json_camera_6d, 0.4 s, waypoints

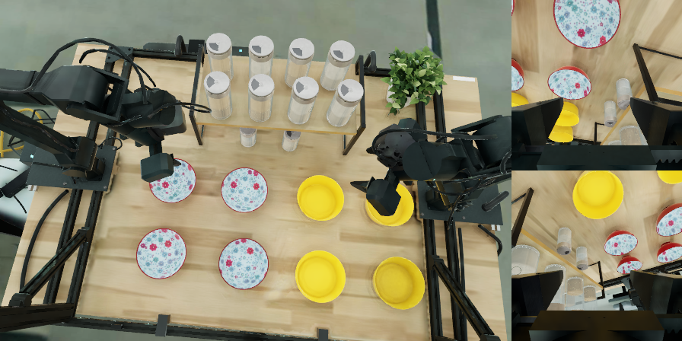R 215 -6 704, -59 3 81, -49 78 -39, 80. L -176 -53 766, 38 26 89, -18 -92 34, 80. Camera 926, 2 -32 -95
{"right": {"position": [0.215, -0.006, 0.704], "rotation": [0.646, 0.622, 0.443, -0.488, 0.782, -0.387], "gripper": 0.080}, "left": {"position": [-0.176, -0.053, 0.766], "rotation": [-0.908, 0.291, 0.301, -0.182, -0.922, 0.342], "gripper": 0.080}}

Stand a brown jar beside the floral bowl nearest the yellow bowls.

{"right": {"position": [0.220, -0.033, 0.704], "rotation": [0.655, 0.641, 0.401, -0.583, 0.766, -0.272], "gripper": 0.080}, "left": {"position": [-0.120, -0.179, 0.735], "rotation": [-0.809, 0.538, 0.236, -0.473, -0.835, 0.280], "gripper": 0.080}}
